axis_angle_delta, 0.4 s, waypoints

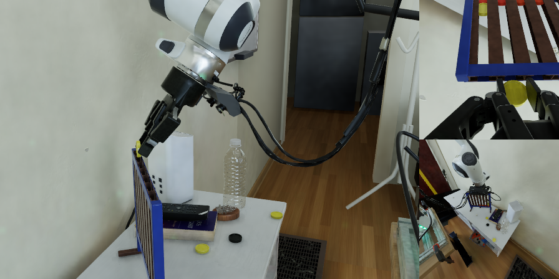R 547 -131 270, 46 34 -82, -59 81 1, 31. Camera 164 537 524, 33 -89 -30, -94 -35 0

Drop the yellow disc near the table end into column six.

position: 0.0 0.0 -0.7; rotation: -0.66 -0.73 0.17 0.8; gripper: 0.0
